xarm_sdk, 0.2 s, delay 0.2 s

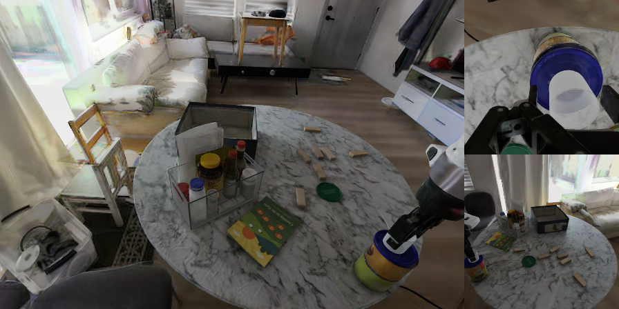R 347 -27 160, 1 0 -100, 25 97 0, 69. Camera 380 451 578, 59 -51 -62, -61 -79 7
arm.set_servo_cartesian([347.0, -27.3, 159.6, -179.9, 0.4, 165.3])
arm.set_gripper_position(664)

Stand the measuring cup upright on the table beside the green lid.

arm.set_servo_cartesian([349.6, -27.4, 157.2, -179.9, 0.4, 165.4])
arm.set_gripper_position(248)
